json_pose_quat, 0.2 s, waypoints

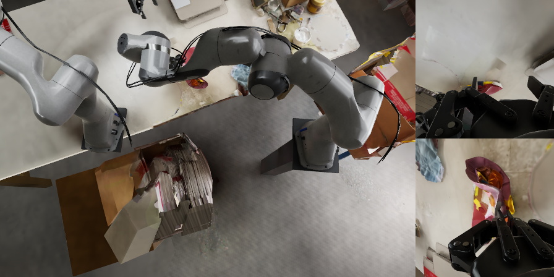R 246 156 64, 20 -47 -86, -40 76 -51, 9. L 464 298 157, -26 -27 -93, 90 -43 -13, 88. Camera -304 -10 1147, 22 1 -98, 8 -100 0
{"right": {"position": [0.246, 0.156, 0.064], "rotation": [0.044, -0.226, 0.938, -0.259], "gripper": 0.009}, "left": {"position": [0.464, 0.298, 0.157], "rotation": [0.042, 0.823, 0.534, -0.188], "gripper": 0.088}}

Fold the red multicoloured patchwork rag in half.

{"right": {"position": [0.250, 0.160, 0.051], "rotation": [0.058, -0.218, 0.938, -0.262], "gripper": 0.000}, "left": {"gripper": 0.087}}
